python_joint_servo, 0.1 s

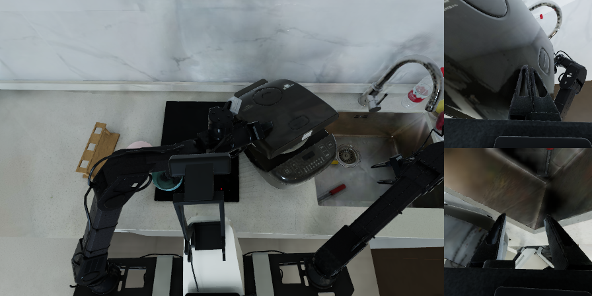R joints -59 142 -119 86 39 -4, 255 -589 275, 13 52 -84, -90 -30 -33, 49. L joints -60 121 -96 -19 2 -45, 350 -177 491, 46 -85 -26, -31 -42 85, 0. Camera 20 -43 1116, 39 0 -92, -3 -100 -1
right.servo_j([-1.036, 2.477, -2.074, 1.500, 0.687, -0.076])
right.gripper.move(0.049)
left.servo_j([-1.049, 2.105, -1.669, -0.335, 0.042, -0.794])
left.gripper.move(0.000)

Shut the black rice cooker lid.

right.gripper.move(0.050)
left.servo_j([-1.044, 2.142, -1.683, -0.245, 0.001, -0.783])
